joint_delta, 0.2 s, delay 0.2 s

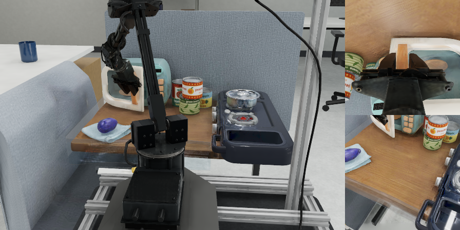R joints 27 28 0 -35 45 72, 421 145 85, 49 -21 -85, 40 92 1, 20. Camera -598 -76 398, 93 8 -36, 9 -100 0

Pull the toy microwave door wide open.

R582514466481653729493
